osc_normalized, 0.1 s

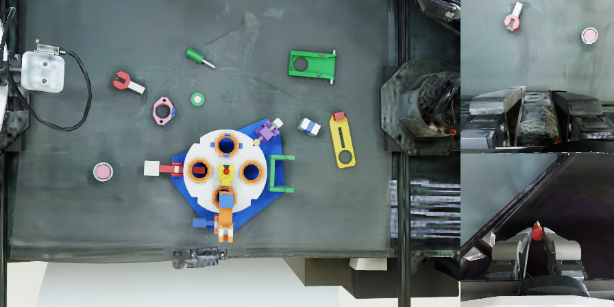R 357 55 158, 48 67 -56, 15 57 81, 16. L -7 287 241, 0 -8 -100, -100 0 0, 26. Camera -122 0 852, 3 -6 -100, 0 -100 6

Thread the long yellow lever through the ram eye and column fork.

[-0.025, -0.016, 0.023, 0.029, 0.094, -0.053, 1.00, 0.000, 0.000, 0.000, 0.000, 0.000, 0.000, 0.18]
